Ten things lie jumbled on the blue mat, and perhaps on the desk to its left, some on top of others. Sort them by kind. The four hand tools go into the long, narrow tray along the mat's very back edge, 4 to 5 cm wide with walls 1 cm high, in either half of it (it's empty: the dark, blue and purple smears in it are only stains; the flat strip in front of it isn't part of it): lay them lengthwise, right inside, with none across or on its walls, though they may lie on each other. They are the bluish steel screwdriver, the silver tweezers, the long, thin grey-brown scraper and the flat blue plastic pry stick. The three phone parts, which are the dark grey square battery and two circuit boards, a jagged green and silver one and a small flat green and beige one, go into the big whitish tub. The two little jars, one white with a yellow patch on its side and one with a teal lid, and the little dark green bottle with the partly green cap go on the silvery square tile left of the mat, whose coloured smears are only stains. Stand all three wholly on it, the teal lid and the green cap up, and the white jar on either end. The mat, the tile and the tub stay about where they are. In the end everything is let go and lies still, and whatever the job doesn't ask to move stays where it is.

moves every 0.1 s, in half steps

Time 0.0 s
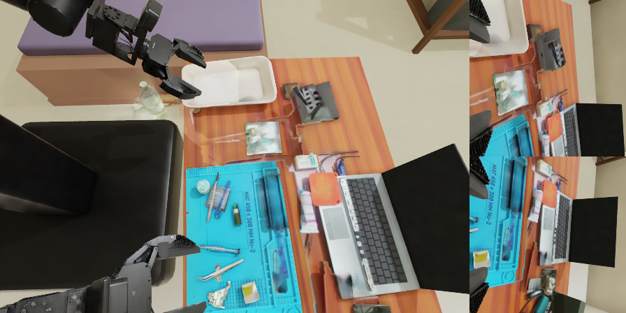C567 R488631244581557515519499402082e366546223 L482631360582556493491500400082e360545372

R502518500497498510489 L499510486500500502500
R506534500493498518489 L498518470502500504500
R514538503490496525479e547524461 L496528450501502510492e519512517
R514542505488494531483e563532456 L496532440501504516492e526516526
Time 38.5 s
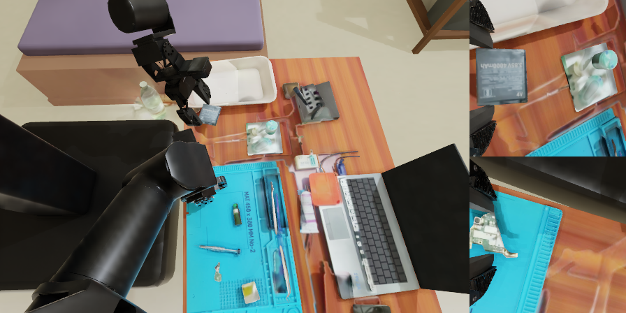C567 R476678298494599515593500536054e454557232 L476668359543590488475499403072e414545410

R493530538 L491500574502498500490
R497532514 L491500574
R498528498 L491500572e481478519
R499518492500500500514 L491502576e481480517
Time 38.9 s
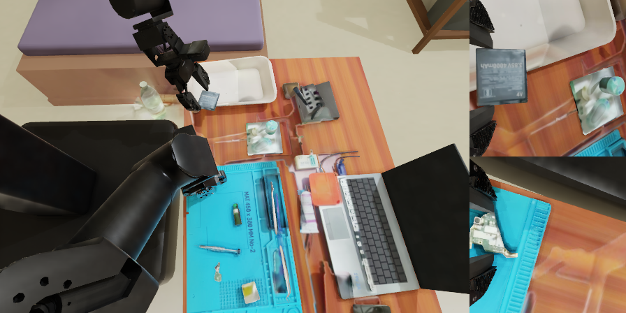C567 R476683302494599514593500537055e453558240 L474668373543590489476499403072e412540415

R496508496500500500512 L489504575502496500490
R496502500500500500510 L491510576
L493514572
L492526562
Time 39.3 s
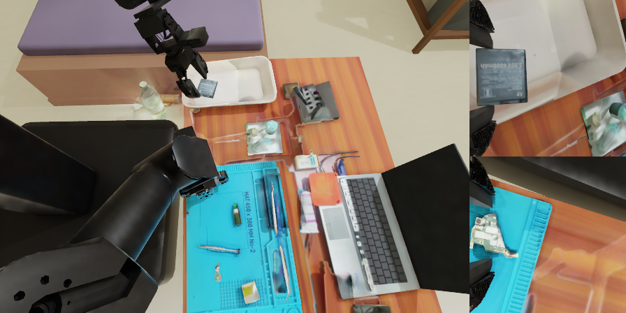C567 R475683302494599515593500537065e453559240 L473671387543590490477500403072e410538417

L495532546
L496532528
L499528516
L501526508
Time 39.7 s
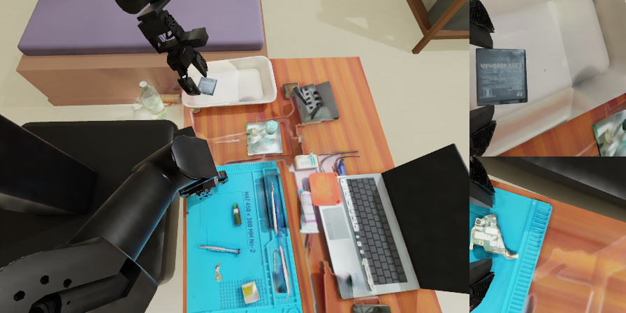C567 R475683302494599515593500537065e453559240 L472677393543590490478500403072e410541414

L502522502
L502518502
L504514502
Re490506499 L502508500
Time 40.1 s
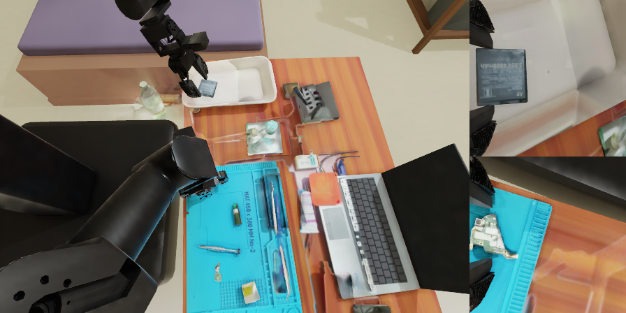C567 R475683302494599514593500537065e453559240 L472680394543590490478500402072e411544412

Re490506499 L502508498
L502512498
L502514496
R504500498 L502508496
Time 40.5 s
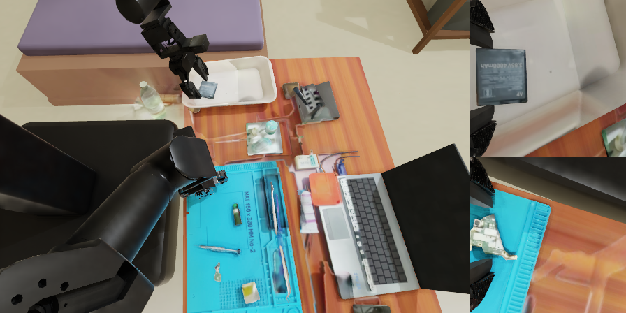C567 R475683302494599515593500537065e452559240 L471682394542590490478500402072e411546410

L502504498500500500514
L502502498500500500511
L502500498500500498509
L502500498500500498505
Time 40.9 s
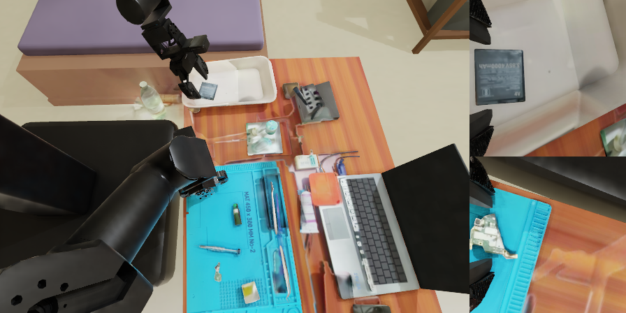C567 R475683302494599515593500537065e452559240 L472683394543590491478500402081e411546410

hold
hold
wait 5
R500480498 L498482500498500502500
R502460496 L496462500
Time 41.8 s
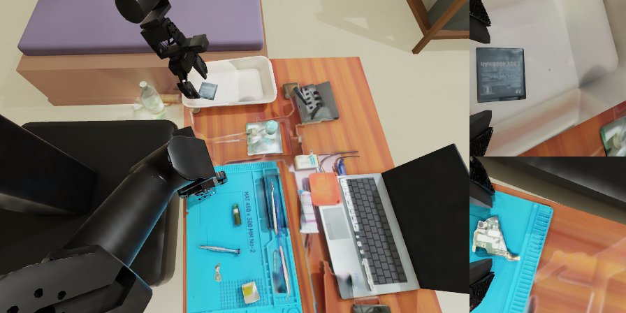C567 R475681301493599514593501537065e452559238 L471681393543590490478500402082e411544411

R516462479 L501446486496492506500
R527472464500502498500 L504440468493484510500
R523486464 L508456469494490506500
R523488466 L509474463494488506500
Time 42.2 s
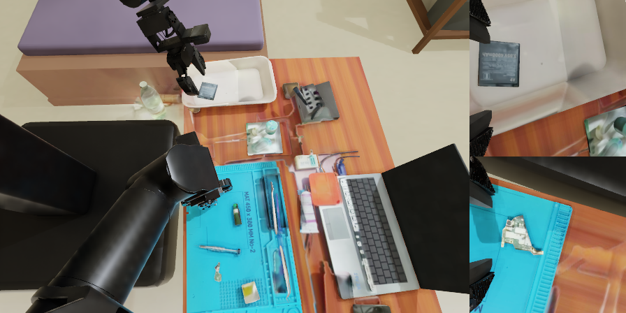C567 R479677294494599513593501536065e454557229 L471672389539592490486496401082e410538417

R523488456500500500500 L506484448493482512500
R535490432498504498495 L513484427489478513494
R535490438498504498495 L519486427489478511494
R532492442498502500494 L519490427489478511493
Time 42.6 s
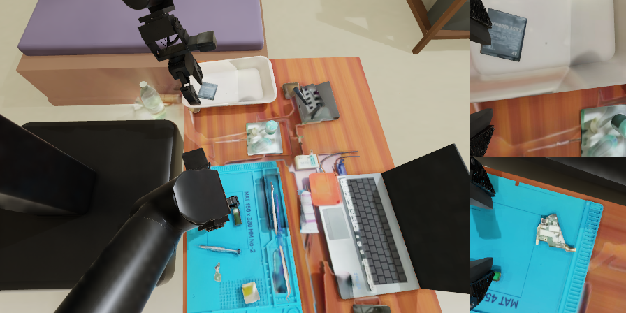C567 R484675281495599512594501534062e455554221 L471670376530595491502489401078e412541414

R532492442498502500500 L515494429491478513495
R535492438 L517494427491478511500
R535492436498504498500 L519494427491478511500e501538464
R535492438 L515496427491478511500e501540458
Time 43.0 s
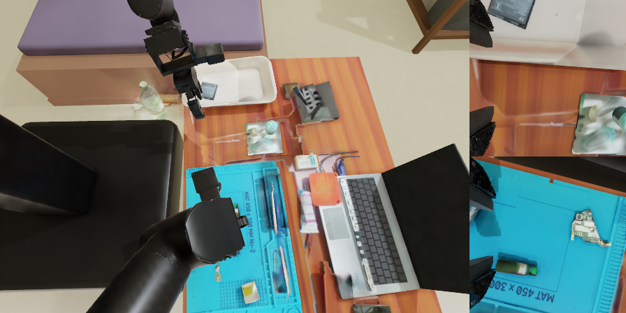C567 R490674268496599511595501533059e456550215 L473670362523597490519485403074e413548408

R535492436498504498500 L515496429493476514500
R535492434498504500495 L509498432495476514494
R535492436498504500495 L517496429493478512494
R537492434e494490477 L515498431493476512493
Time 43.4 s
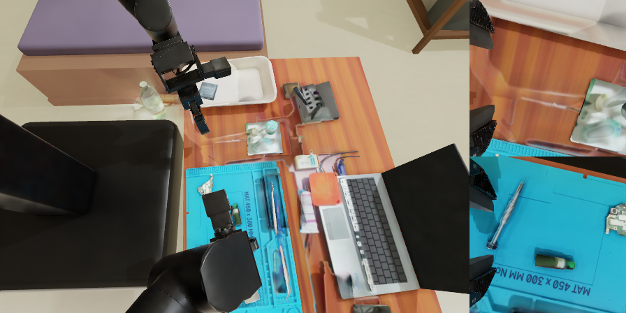C567 R497673255496599510595501531056e456547209 L474670348514598489536485408070e414555399

R535492434498502498500e494490477 L517496431495476514500
R533494434496504498500 L515496431495476514500
R533494436 L519496429495476512500
R535492436498504498500 L515498431497476512500
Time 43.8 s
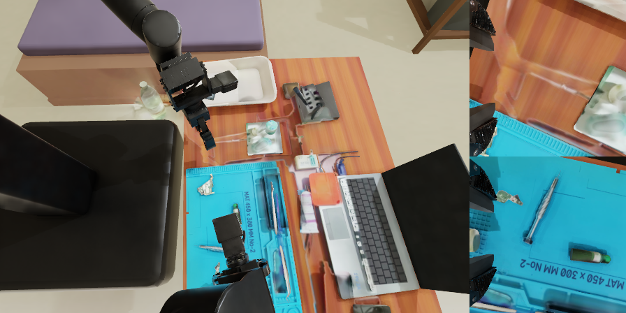C567 R503672242497600508596500529055e456544205 L475670334506599489552488415067e416561388

R535494430496506498500 L515496429497476512500
R533494438 L515496431497476514500
R532494446 L515498431497476514500e511522429
R521496465 L515498431499476512500e513518427
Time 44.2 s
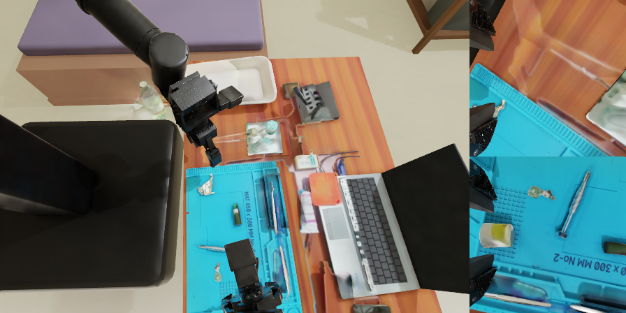C567 R509671230498600506596500528055e457542203 L476670320497599489566493425067e419565375

R509498487 L513500433499476512500
R502498504 L509500459499486508500
R502498504 L511500465500490506500
R502498504 L510504469502490506500
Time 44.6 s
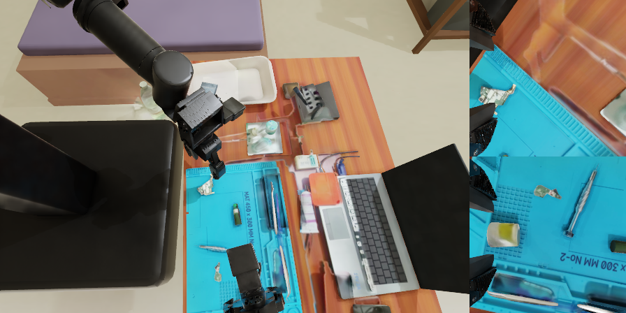C567 R509671229498600506596500527055e457542203 L477671311492599489574498433067e422567366

R502498504 L511502459500490504500
R502498504 L510502473500492502500e525498488
L505504480e524496498
L507504486
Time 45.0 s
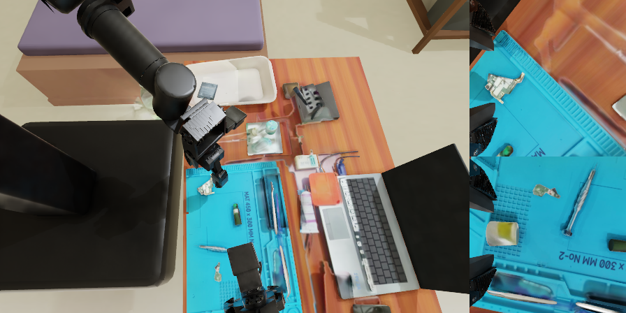C567 R509670230498600507596500527055e457542203 L478672306491599488577500436067e425567362

L505504484
L505502482
L507502486
L509502487500498500500e524496498
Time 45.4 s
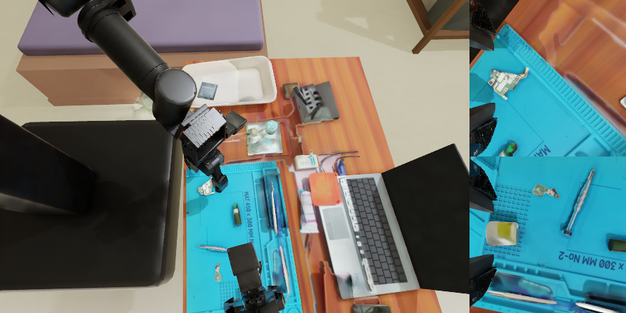C567 R509670230498600507596500527055e457542203 L478673303490599488577500436067e427567360

L507502486e526494500
L509500493
L504500498
L504500500
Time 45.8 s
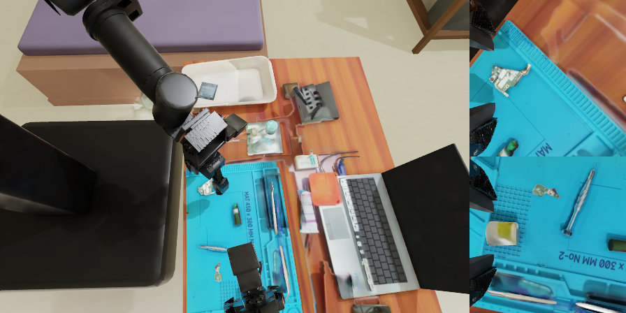C567 R509670230498600507596500527055e457542203 L478673301490599488577500437067e429566360

L504500500
L504498500
L504498498
L504498498
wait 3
L498500500498484500500
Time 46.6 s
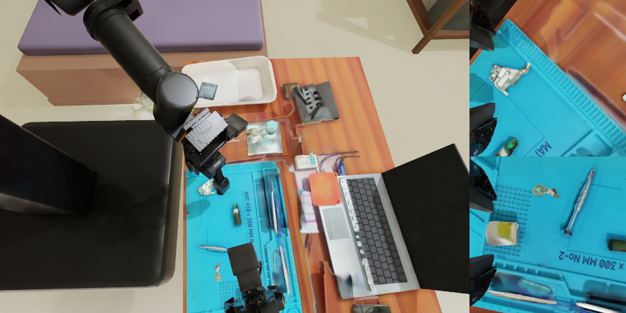C567 R509670230498600507596500527055e457542204 L479673301491599488579499438067e429566359

R500498500500498500500 L496502502498470498500
R500520500 L488504501498464500500
R500544500 L488504499496464500500
R496550498 L494504500496462500500
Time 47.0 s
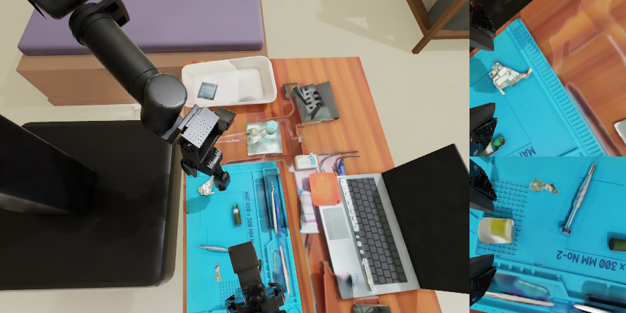C567 R510675231498600507596499528055e458545208 L478673302496599485591497459067e423568358

R495542492 L492506501496462500500e478502500
R497528488 L492504499496462500500e482502503
R497520492 L492506501496466500500
R498512494500500502485 L492506497494466500500
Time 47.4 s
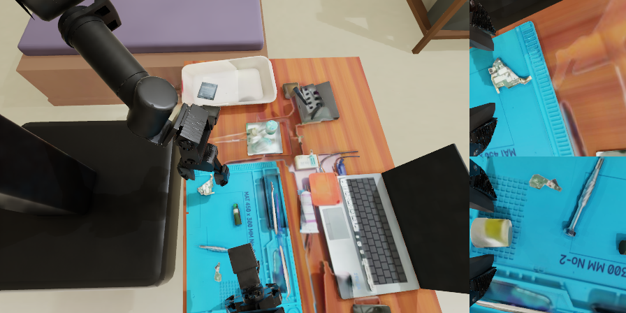C567 R509680230498600507596500528054e459548214 L478674302501598481599495484067e418568357

R498508498500500502485 L492506499494464502500
R498504498500500500473 L494506502494462502500
R500500498500500500480 L496506502494462502500e486500497
R498500500500500500486 L494506500492462503500e492500501
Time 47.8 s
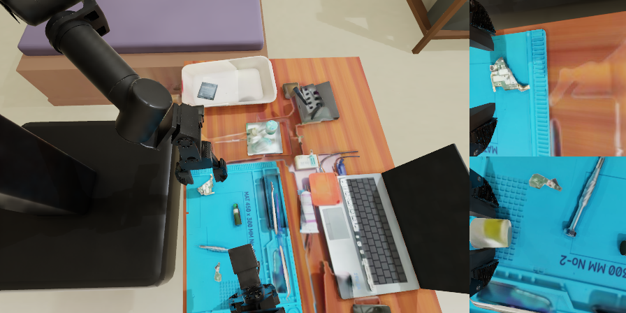C567 R509681230498600507596500528038e459548216 L477676302506597478599496511067e414568354

R498500500500500500488 L496506502494466502500
R498500500500500500488 L498504502492464501500
R498500498500500500488 L492506499492464503500
R500496498 L494522502494476504495e504500500
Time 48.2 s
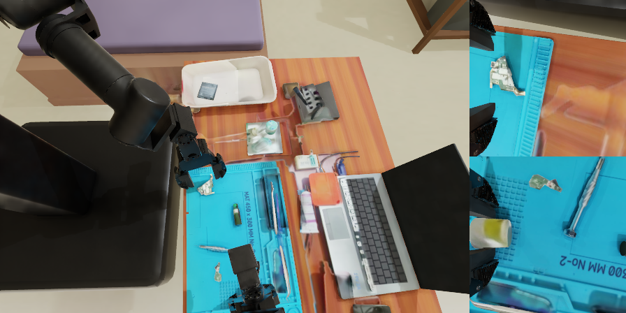C567 R509681230498600507596500528038e459548215 L477677301511596474594498534066e411568352

R500494500 L496536502496490502495e524500508
R500482502 L501534510
R502472502 L502524504
R504458504 L500512498
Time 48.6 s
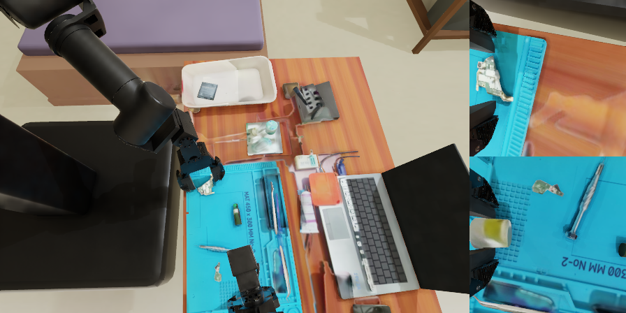C567 R509677229497600506596501528038e458546210 L477683302511596474593499536062e414568353

R505448508 L500506500e521500514
R505464508 Le523500520
R505486508 L504502504
R502498506 L504500500502500500483
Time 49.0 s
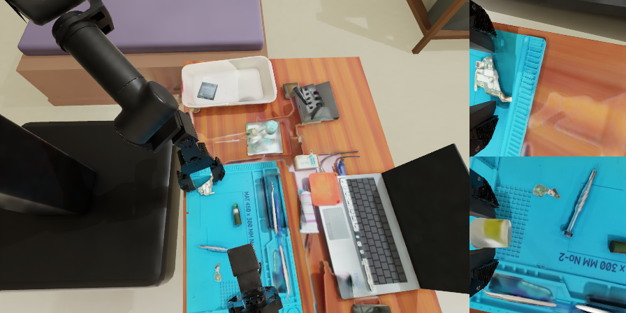C567 R509672230498600507596500528038e457543204 L477683302511596474593499537061e417568355

L500500500502500500483
L500500500500500500486e515498515
L500500500500500500490e517498519
L500500500500502500490
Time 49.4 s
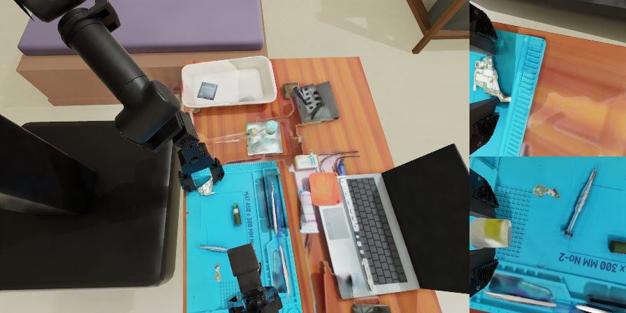C567 R509672230497600507596500528038e457543204 L477683302511596474593499537056e419568357

L500500500500502500490
L500496500
L498492500
L500482502e504498522
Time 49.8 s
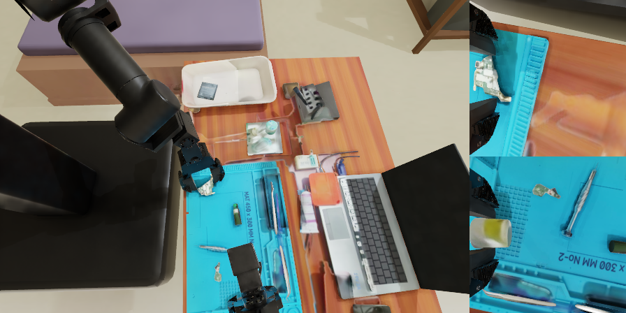C567 R509672230498600507596500528038e457543204 L477682301511596474593499537056e419568358

L498476502e504498528
L502468502
L502468498
L498474500
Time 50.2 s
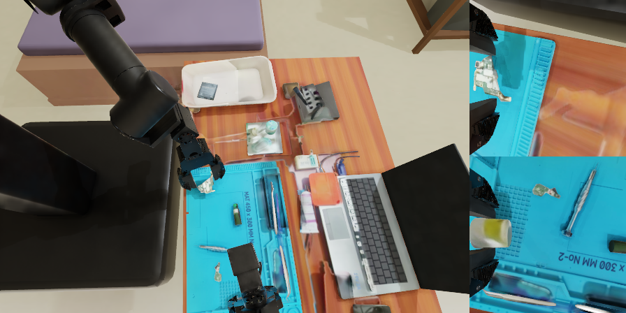C567 R509672230498600507596500528038e457543204 L478676302511596474593499537056e419568362

L494486502
L494488502
L494488502
L496486500
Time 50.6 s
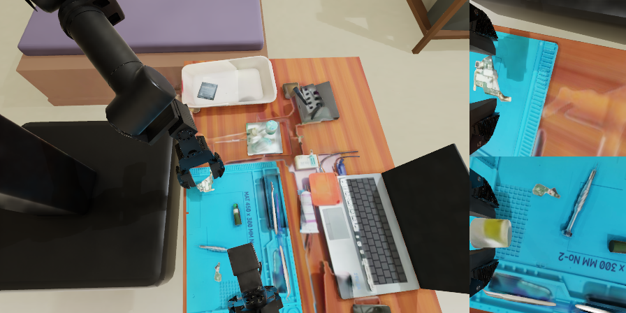C567 R509672230498600507596500528038e457543204 L478673302511596474593499537056e418568363

L496488500
L496488502
L494488502
L494494502
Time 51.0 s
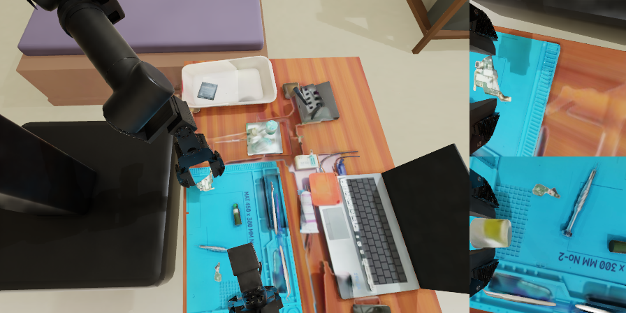C567 R509672230498600507596500528038e457543204 L478671302511596474593499537056e418568364

L494498500
L494502502
L494502500
L494502502
L494502502
hold
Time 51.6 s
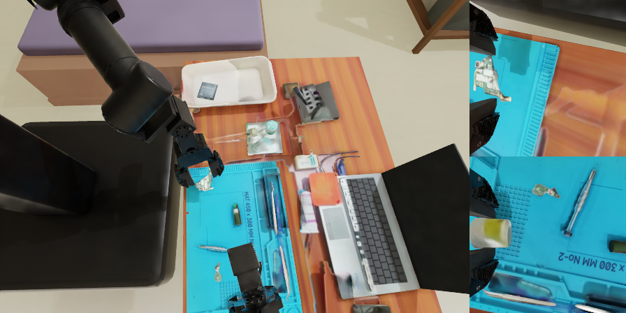C567 R509672230498600507596500528038e457543204 L477671302511596474593499537056e418568364

hold
hold
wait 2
R491500515 L505492518
R484502533 L507486537
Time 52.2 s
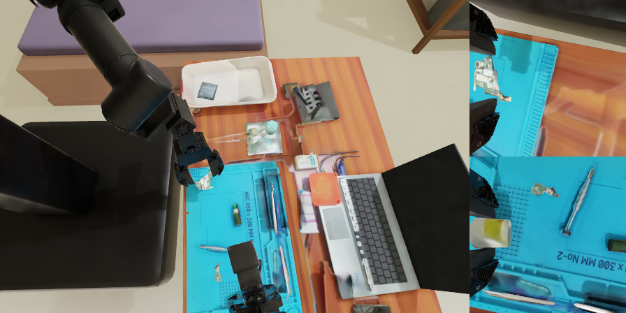C567 R509671232498600507596500528038e457543205 L477670304511596474593499536056e418567367

R472504552502504500490 L510486559
R468504560500506500490 L511488569
R463504570502506500490 L513494575
R465504572502506500490 L513496575
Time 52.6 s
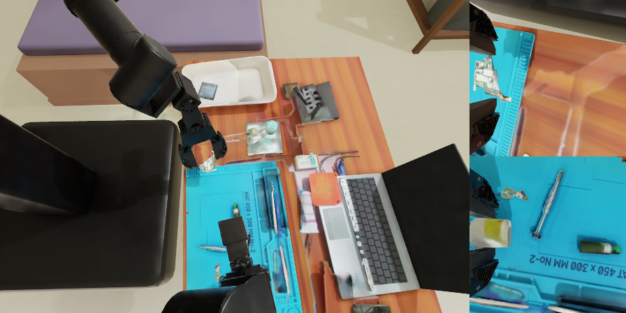C567 R503672243499600506597500524038e456545206 L479668317511596474593499536056e417565376

R465504566502508502490 L511498575498500500490
R465504566502508502490 L513498575
R465504566500508500490 L513500577
R465504566500508500490 L513500573500502500490e482488531
